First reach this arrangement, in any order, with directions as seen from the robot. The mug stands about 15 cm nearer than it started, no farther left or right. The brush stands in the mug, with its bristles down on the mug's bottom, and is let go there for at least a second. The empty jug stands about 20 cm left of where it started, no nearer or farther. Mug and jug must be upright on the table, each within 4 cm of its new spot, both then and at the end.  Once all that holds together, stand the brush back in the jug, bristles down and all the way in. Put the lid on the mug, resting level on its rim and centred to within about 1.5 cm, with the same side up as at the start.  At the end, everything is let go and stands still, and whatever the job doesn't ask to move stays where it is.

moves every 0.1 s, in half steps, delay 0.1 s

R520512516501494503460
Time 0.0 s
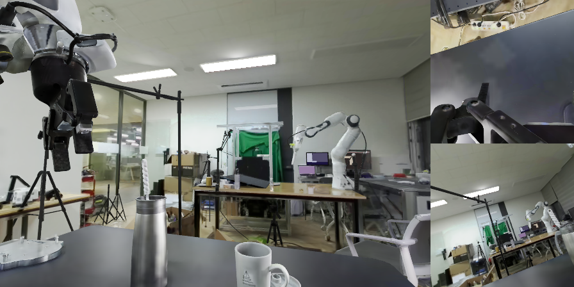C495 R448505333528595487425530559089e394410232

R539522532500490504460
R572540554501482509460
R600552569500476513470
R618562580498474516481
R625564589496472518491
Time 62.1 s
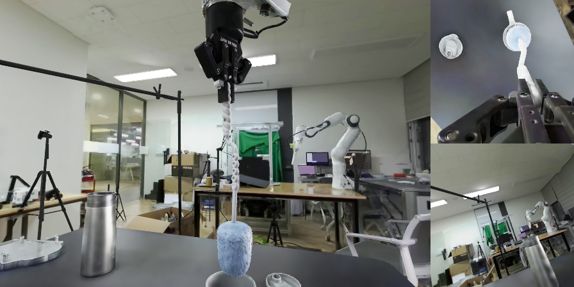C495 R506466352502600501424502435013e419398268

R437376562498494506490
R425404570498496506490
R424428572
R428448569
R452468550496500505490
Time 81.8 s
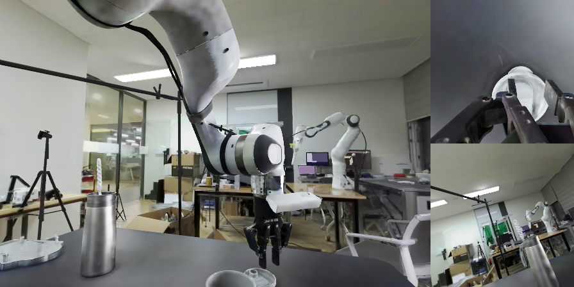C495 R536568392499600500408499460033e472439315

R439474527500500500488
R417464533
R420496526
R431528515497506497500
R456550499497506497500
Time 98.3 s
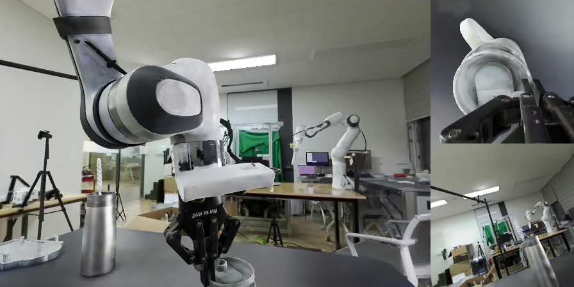C495 R499551343508600504409509460008e439403284

hold
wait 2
R499500502499500502514
R499500502499500502509
R499500502499500502509
hold
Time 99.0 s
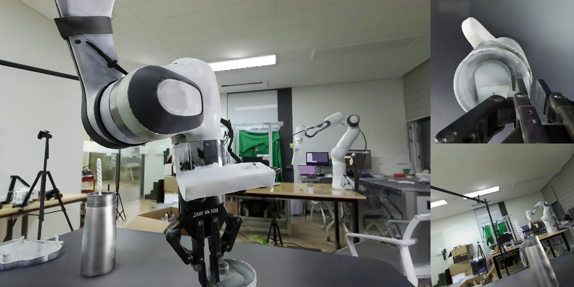C495 R500551343508600504409509460016e439403284

hold
hold
hold
hold
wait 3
R497478501
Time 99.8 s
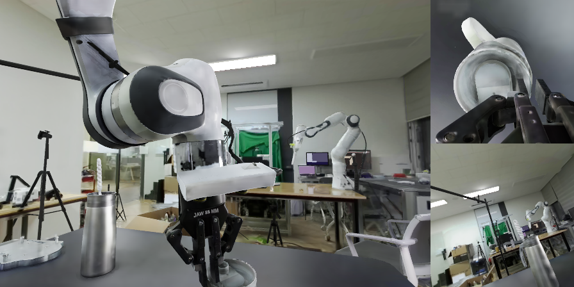C495 R500551343508600504408508461017e438402284

R497458501
R497424501
R496394500
R494378500
R491374497
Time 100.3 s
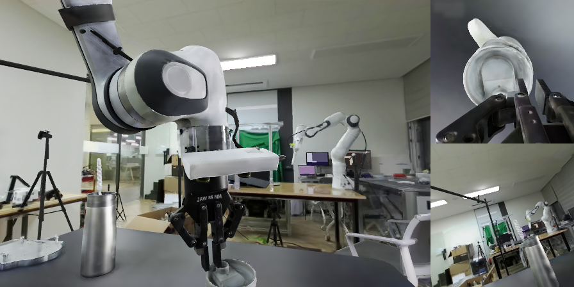C495 R501539344506600503408507462017e432401279

R487394495
R487416495
R487448495
R489474496
R491490497
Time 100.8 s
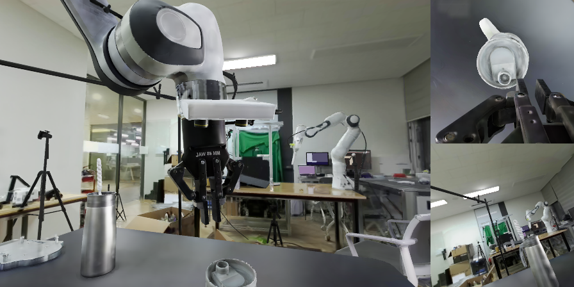C495 R500526343508600503408508462017e423399273

R492496497
R492498497
R492498497
R494498498
R494498498
R494498498
R494498498
R494498498
R494498498
R495498496
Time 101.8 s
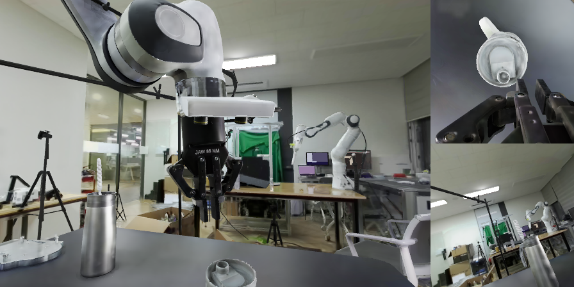C495 R500526344507600504408508461017e422399273

R495498496
R495498496
R496498494501500498540
R496498494501500498540
R496498494501500498540
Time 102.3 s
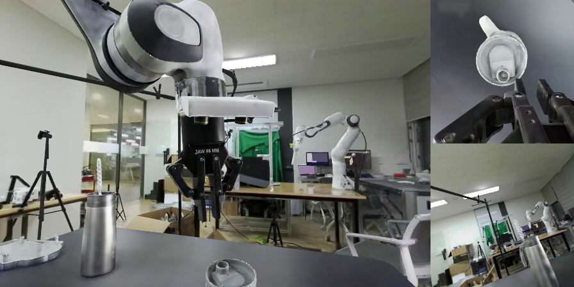C495 R500526344507600504409508460031e422399273

R497498497500500500540
R499500497500500500540
R499500497500500500538
R499500497500500500528
R499500497500500500518
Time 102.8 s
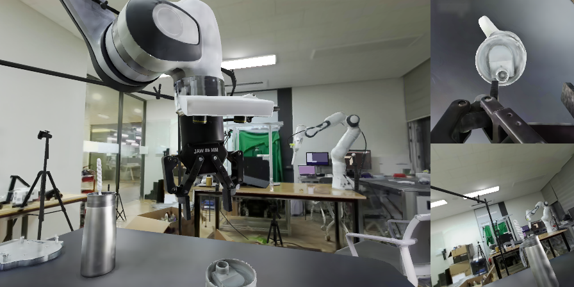C495 R499526343507600504409508460084e421399272

R499500497500500500508
hold
hold
hold
hold
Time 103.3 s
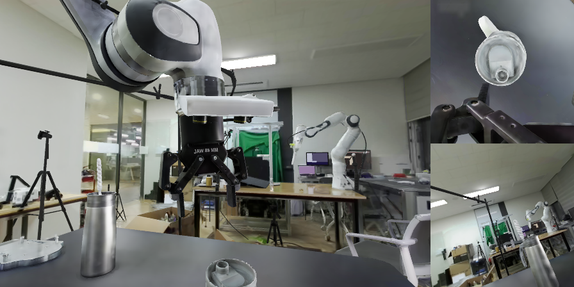C495 R499526343507600504409508460088e421399272

hold
hold
hold
hold
hold
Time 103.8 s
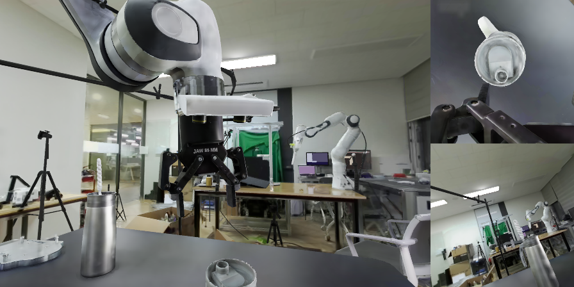C495 R499526343507600504409508460088e421399272

hold
hold
hold
hold
hold
